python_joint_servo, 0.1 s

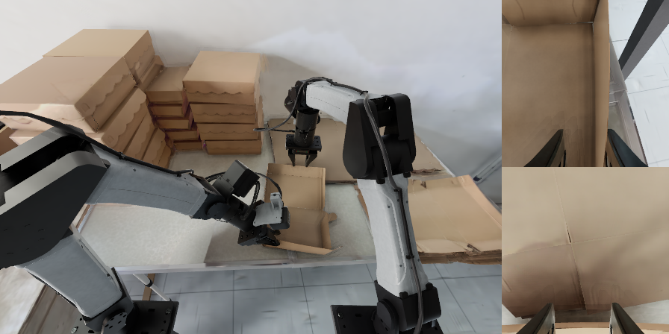R joints 17 136 121 -79 -1 23, 428 -145 63, -6 -1 -100, -10 -99 1, 37. L joints -46 97 43 -4 35 39, 179 -52 47, -11 -71 -69, -99 12 3, 27. Camera -82 -12 572, 69 4 -72, 3 -100 -3
right.servo_j([0.288, 2.370, 2.110, -1.372, -0.014, 0.393])
right.gripper.move(0.037)
left.servo_j([-0.805, 1.692, 0.758, -0.067, 0.605, 0.682])
left.gripper.move(0.027)

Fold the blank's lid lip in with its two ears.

right.servo_j([0.306, 2.290, 1.983, -1.284, 0.004, 0.429])
right.gripper.move(0.036)
left.servo_j([-0.807, 1.694, 0.760, -0.065, 0.603, 0.680])
left.gripper.move(0.021)
